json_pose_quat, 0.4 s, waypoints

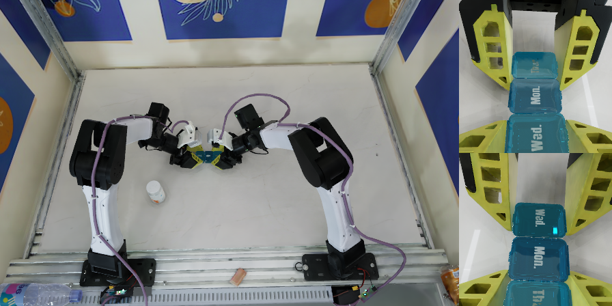R 353 41 20, -4 79 -61, 100 2 -4, 39. L 352 88 29, -9 -80 -60, -99 1 13, 40. Camera -178 -11 956, 50 0 -86, -2 -100 -2
{"right": {"position": [0.353, 0.041, 0.020], "rotation": [0.328, -0.633, -0.636, -0.296], "gripper": 0.039}, "left": {"position": [0.352, 0.088, 0.029], "rotation": [0.357, 0.649, -0.614, 0.271], "gripper": 0.040}}

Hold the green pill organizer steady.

{"right": {"position": [0.354, 0.039, 0.018], "rotation": [0.319, -0.628, -0.644, -0.299], "gripper": 0.035}, "left": {"position": [0.359, 0.085, 0.031], "rotation": [0.486, 0.685, -0.520, 0.159], "gripper": 0.037}}
